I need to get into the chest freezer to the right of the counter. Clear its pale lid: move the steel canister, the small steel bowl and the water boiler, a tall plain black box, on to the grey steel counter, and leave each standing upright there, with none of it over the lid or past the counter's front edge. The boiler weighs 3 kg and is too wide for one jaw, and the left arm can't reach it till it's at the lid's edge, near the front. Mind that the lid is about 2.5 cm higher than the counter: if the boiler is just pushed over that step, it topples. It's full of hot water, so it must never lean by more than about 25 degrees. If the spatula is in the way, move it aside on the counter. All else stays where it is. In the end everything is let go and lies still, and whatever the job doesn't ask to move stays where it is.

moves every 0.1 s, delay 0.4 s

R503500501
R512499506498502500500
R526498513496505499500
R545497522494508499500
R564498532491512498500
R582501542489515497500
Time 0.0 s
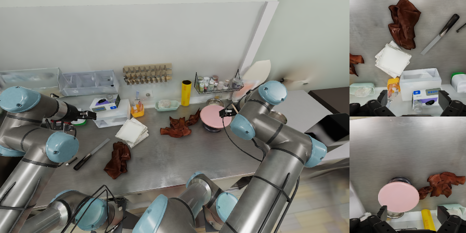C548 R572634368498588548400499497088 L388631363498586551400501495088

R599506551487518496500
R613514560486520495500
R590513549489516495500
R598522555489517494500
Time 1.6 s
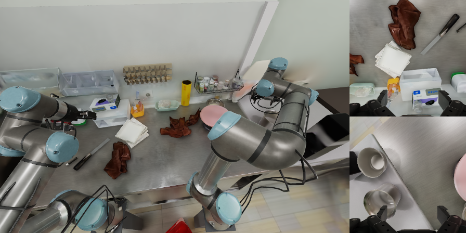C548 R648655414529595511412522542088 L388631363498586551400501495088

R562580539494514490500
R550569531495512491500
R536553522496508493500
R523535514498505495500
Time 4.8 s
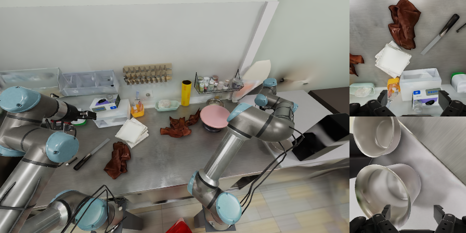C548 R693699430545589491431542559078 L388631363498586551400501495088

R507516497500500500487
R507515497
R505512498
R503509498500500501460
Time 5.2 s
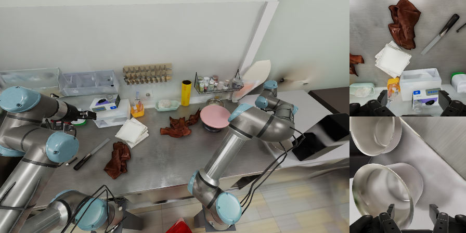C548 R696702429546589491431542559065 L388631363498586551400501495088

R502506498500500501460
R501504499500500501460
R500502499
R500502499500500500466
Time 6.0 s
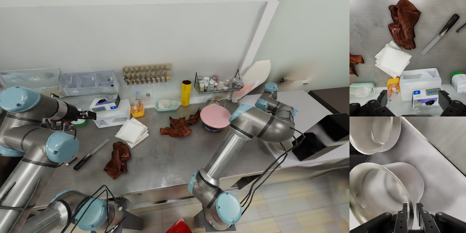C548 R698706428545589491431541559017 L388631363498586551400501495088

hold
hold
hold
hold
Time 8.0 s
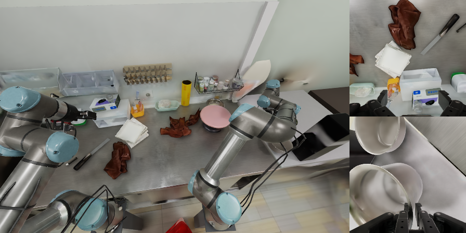C548 R698700428545589491430541559015 L388631363498586551400501495088

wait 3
R500502499
R500502499
R493502502500501501490
R474504511500504501490
R447505522500507502490
R415507532500511502490
R388507538500514502490
R369506539500516501490
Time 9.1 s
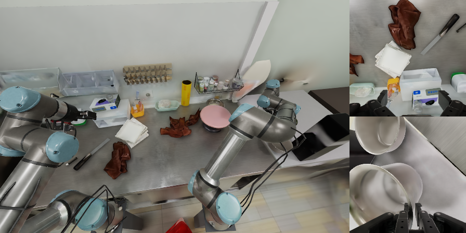C548 R697700428545589491431541559015 L388631363498586551400501495088

R394504529500513501490
R391503524500513500490
R395501518500512499490
R400500514499511498490
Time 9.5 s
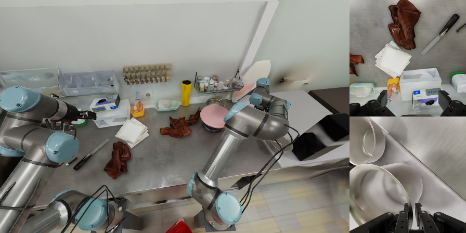C548 R680702435543589488435540564015 L388631363498586551400501495088

R417499510499509498490
R443499506499506498490
R465498503500504498490
R482498501
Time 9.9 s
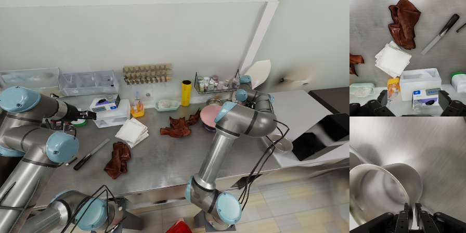C548 R652703440541590483442540571015 L388631363498586551400501495088

R491498500
R496498500
R498498500
R499498500
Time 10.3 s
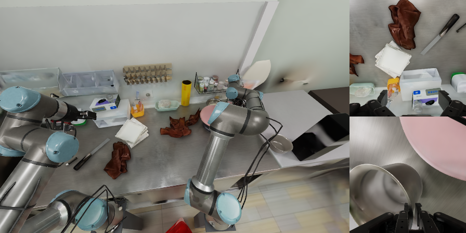C548 R636704442541589480448541574015 L388631363498586551400501495088

hold
hold
hold
hold
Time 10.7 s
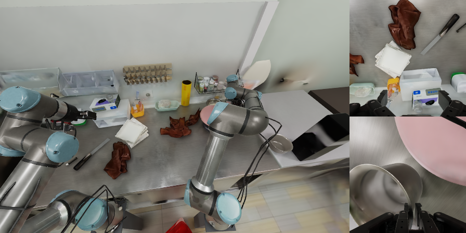C548 R635703442542589480448541575015 L388631363498586551400501495088

hold
R501506500
R501512500
R501518500
R501523500
R500527500
R500523500
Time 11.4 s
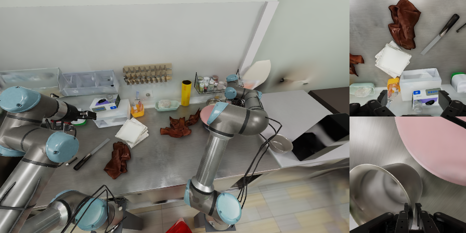C548 R635703442542589480448541575015 L388631363498586551400501495088

R500519500
R500515500
R500512500
R500511500
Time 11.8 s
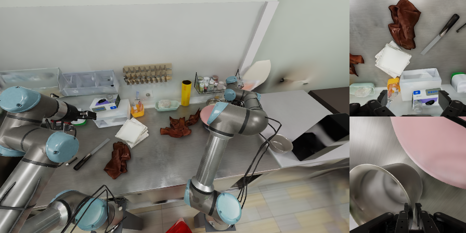C548 R635707442542589480448541575015 L388631363498586551400501495088

R500509500499500501534
R500507500499500501534
R500506500500500501534
R500504500500500500534
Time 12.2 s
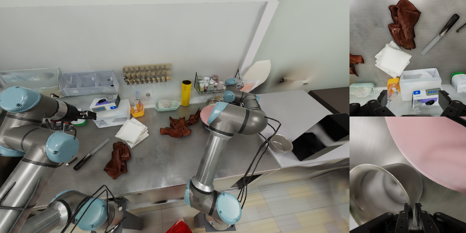C548 R635710442542589480448541575015 L388631363498586551400501495088

R500503501500500500522
R500503501500500500506
R500503500
hold
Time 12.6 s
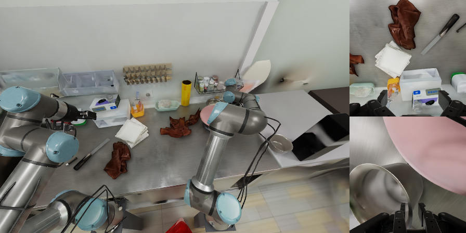C548 R635712442542589480448542575035 L388631363498586551400501495088

hold
hold
hold
hold
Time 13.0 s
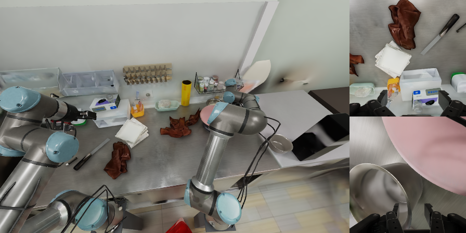C548 R635712442541589480448541575049 L388631363498586551400501495088

hold
R498494501
R496488502
R495482503
R494477504
R494477504
R493476504
R493476504
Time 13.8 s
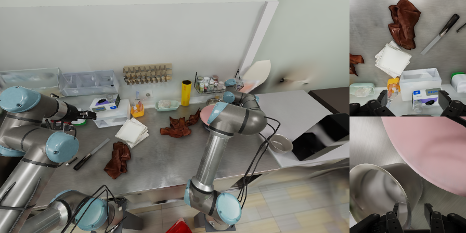C548 R634712442541589479448542575049 L388631363498586551400501495088

R493475505
R493474505
R493476504
R495475503
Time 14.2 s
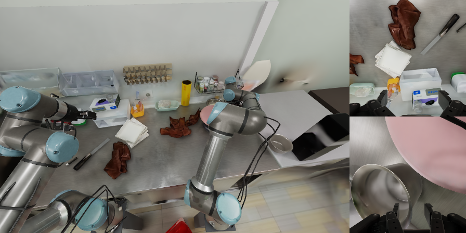C548 R633708442541589479448542575049 L388631363498586551400501495088

R496475502
R498474502
R499473501
R499472501
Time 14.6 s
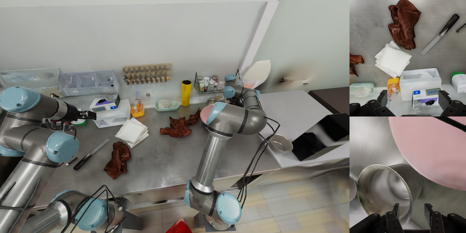C548 R631702443541589479448542575049 L388631363498586551400501495088

R499472501
R499474501
R499480501
R500485501
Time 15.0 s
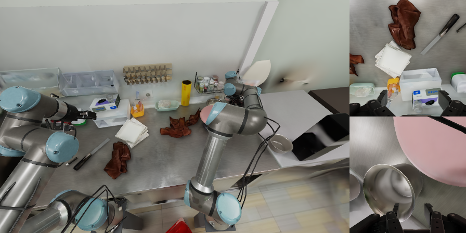C548 R631697444541589479448542575049 L388631363498586551400501495088

R500490500
R500493500
R500495500
R500496500
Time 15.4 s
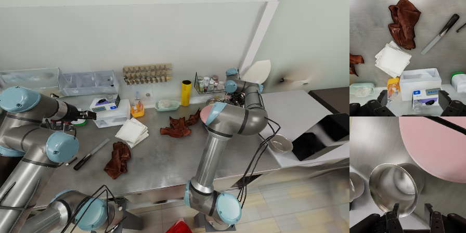C548 R631692444541589479448542575049 L388631363498586551400501495088

R500497500
R500498500
hold
hold
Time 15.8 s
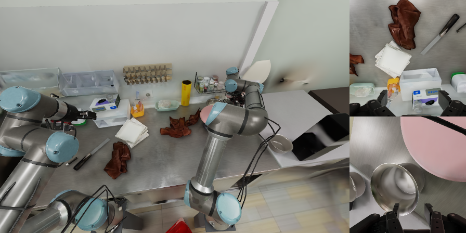C548 R631690444541589479448542575049 L388631363498586551400501495088

hold
hold
hold
R502501499
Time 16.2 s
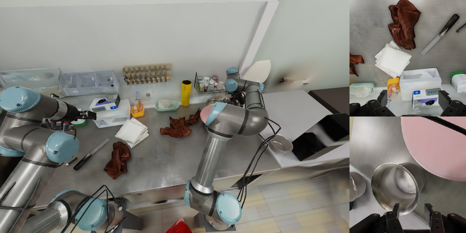C548 R631689444541589480448541575049 L388631363498586551400501495088

R509503494500498501500
R519506486501496502500
R531510475501493504500
R543513464502490505500
R553515453502487505500
R559517442503484505500
R562518431503482504500
R562519422503480502500
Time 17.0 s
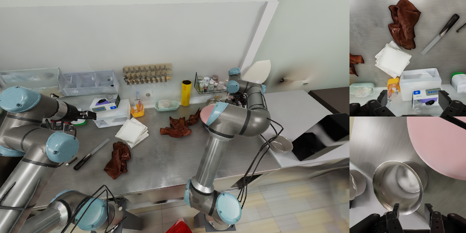C548 R635691441541589481445540573049 L388631363498586551400501495088

R559519414503478501500
R553518409503477499500
R546517407502477497500
R538515407502478495500
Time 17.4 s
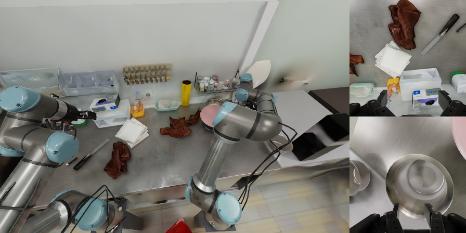C548 R649694429539591488435536567049 L388631363498586551400501495088

R530513411501479494500
R522511418500481493500
R515509428499483493500
R509507441499486494500
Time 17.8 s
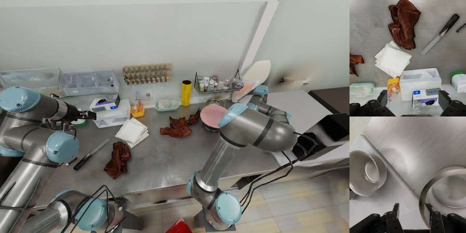C548 R663698408540592498424534554049 L388631363498586551400501495088

R505505456499490495500
R502504472499494497500
R501503483499496498500
R500502491
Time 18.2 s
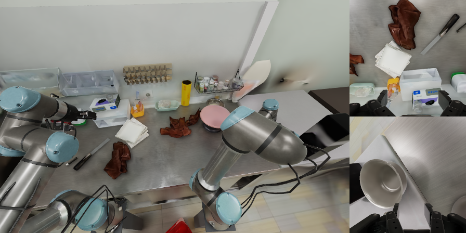C548 R670701389544589506418538542049 L388631363498586551400501495088

R500501496
R500501498
hold
hold
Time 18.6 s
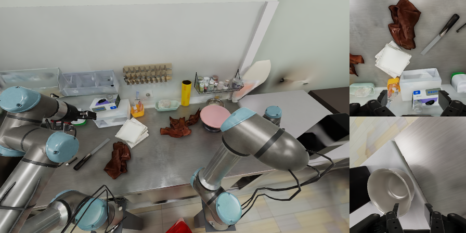C548 R672702381547588508416541536049 L388631363498586551400501495088

hold
hold
hold
R503506500
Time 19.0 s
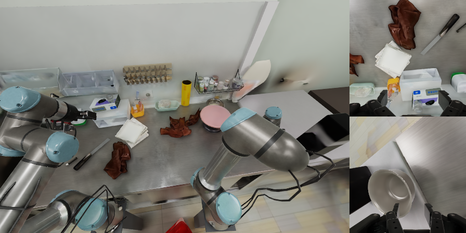C548 R672702380547588508416542535049 L388631363498586551400501495088

R505511501
R508516501
R510520501
R511521502
R512522502
R510518502
R510517502
R511517502
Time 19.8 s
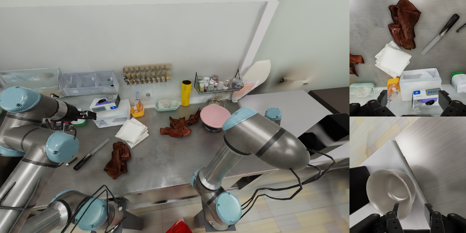C548 R673705380547588508416542535049 L388631363498586551400501495088

R511519502
R512520502
R512519502
R511518502
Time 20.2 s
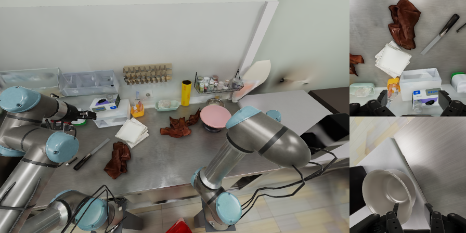C548 R676710380547588508416542535049 L388631363498586551400501495088

R510517502
R508513501
R507512501
R507511501
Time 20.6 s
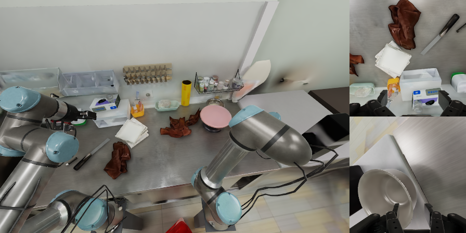C548 R678714381547588508416542535049 L388631363498586551400501495088

R506508501
R504506501500499500460
R503504501501499500460
R502502501500500500460
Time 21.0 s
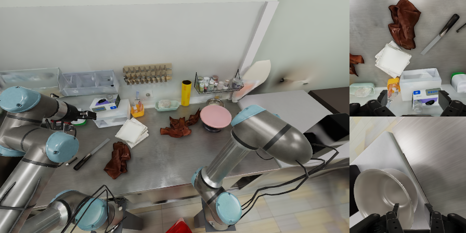C548 R680718381547588508416542535049 L388631363498586551400501495088

hold
R500501501500500500469
R500501501500500500485
R500500501500500500492
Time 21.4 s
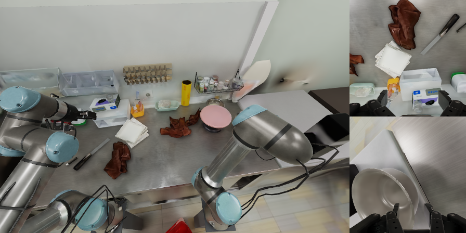C548 R681719381547588509416542535040 L388631363498586551400501495088

R500500500500500500492
R500500500500500500495
R500500500500500500495
R500500500500500500495
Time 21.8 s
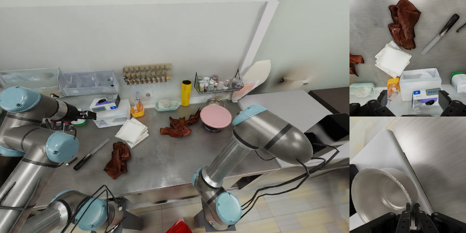C548 R681720381547588509416542535007 L388631363498586551400501495088

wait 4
R500494500
R500488500
R500482500
R500476500
R500476500
R500481500
R501487500
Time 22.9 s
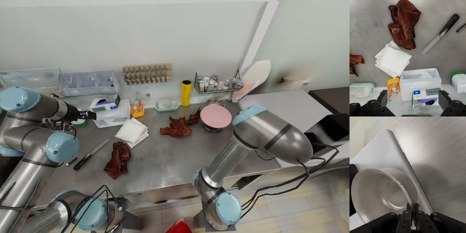C548 R681719381547588508416542535006 L388631363498586551400501495088

R501492500
R501495500
R501496500
R500497500
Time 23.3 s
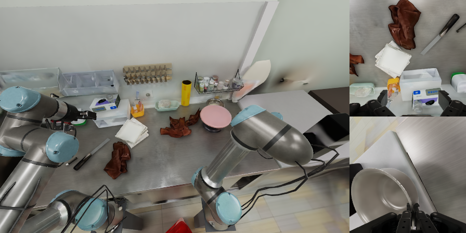C548 R681714381547588508416542535006 L388631363498586551400501495088

R500497500
hold
hold
hold
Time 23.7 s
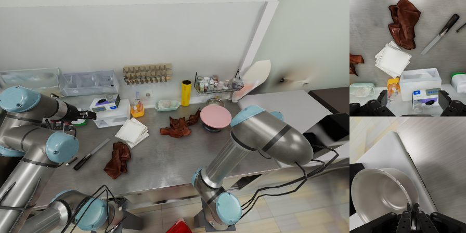C548 R681713381547588508416542535006 L388631363498586551400501495088

hold
hold
hold
R492500501500499500495
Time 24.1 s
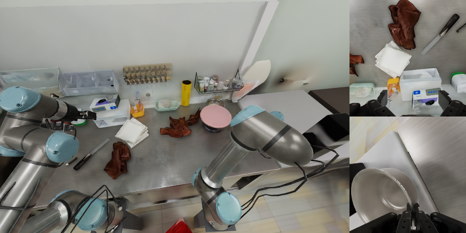C548 R681712381547588509416542535006 L388631363498586551400501495088

R471496502500495501495
R438491503500491501495
R400487501500485500495
R365486495500480500495
R386490494500483500495
R368494484500480500495
R356501473500477500495
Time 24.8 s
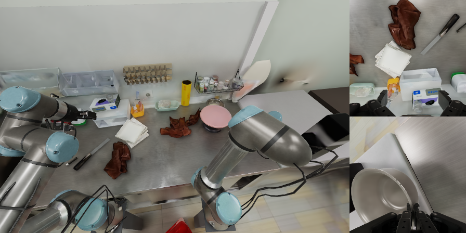C548 R675711381546588510415541532006 L388631363498586551400501495088

R384503476500481500495
R373510466500479500495
R373517457500479500495
R400515464500483500495
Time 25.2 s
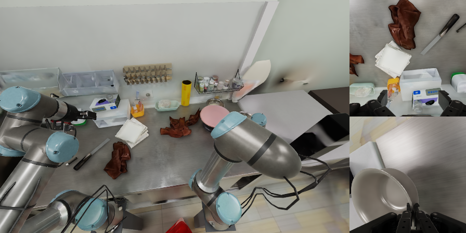C548 R645708379544588517411541518006 L388631363498586551400501495088

R402519459500483500495
R415521461500485500495
R431519466500488500495
R452514475500491500495
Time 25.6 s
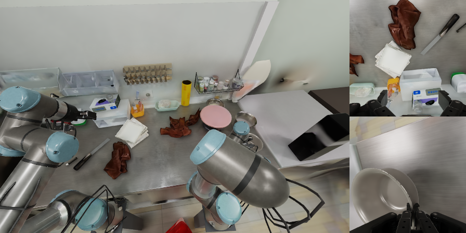C548 R615710371541588525409541503006 L388631363498586551400501495088

R471510484500495500495
R484505491500497500495
R492503496
R496502498
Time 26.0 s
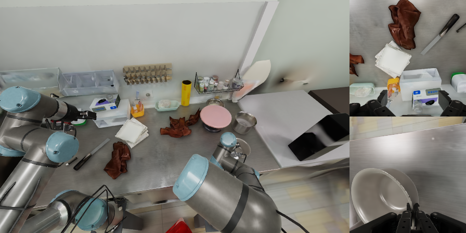C548 R594714361537588530409542491006 L388631363498586551400501495088

R498501499
hold
hold
hold
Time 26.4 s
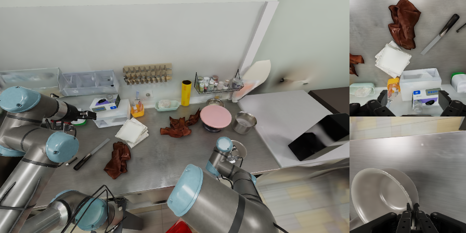C548 R589716358536588531410542488006 L388631363498586551400501495088

hold
R500506501
R500512500
R500518500
R500522500
R500524500
R500520500
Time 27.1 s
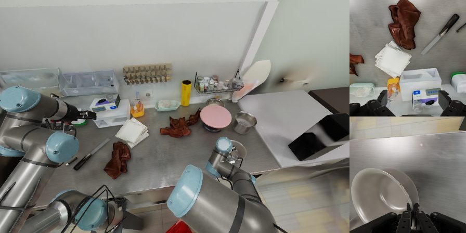C548 R589716358536588531410542488006 L388631363498586551400501495088

R500516500
R500512499
R500510499
R500508499
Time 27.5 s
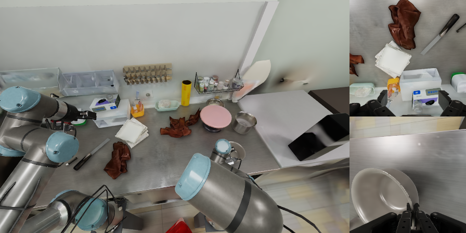C548 R589721358536588531410542488006 L388631363498586551400501495088

R500506500500500500540
R501504500500500500540
R501503500500500500540
R501502500500500500540
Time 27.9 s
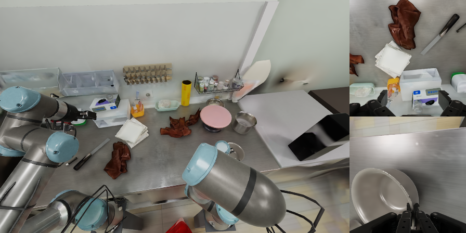C548 R589724358536588531410542488006 L388631363498586551400501495088

R500501500500500500527
R500501500500500500511
hold
hold
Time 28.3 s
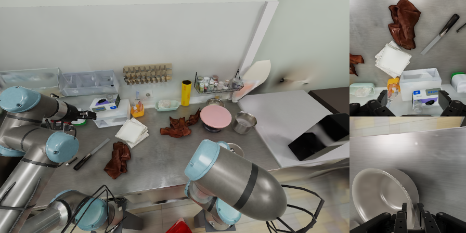C548 R589725358536588531410542488029 L388631363498586551400501495088

hold
hold
hold
hold
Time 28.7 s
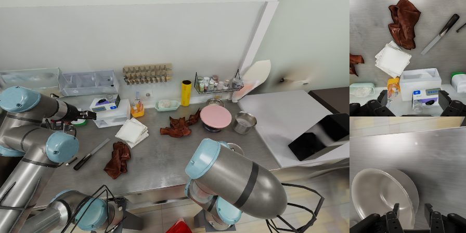C548 R589725358536588531410542488049 L388631363498586551400501495088

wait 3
R498494498
R497488497
R495483496
R495479496
R495480496
R495479496
R495479496
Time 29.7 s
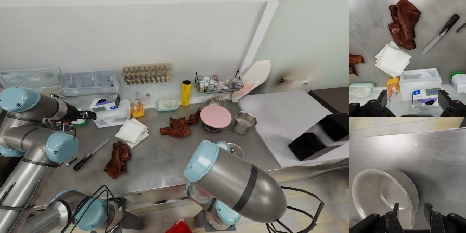C548 R588724357536588531410542488049 L388631363498586551400501495088

R494478495
R494477495
R495479496
R496484497
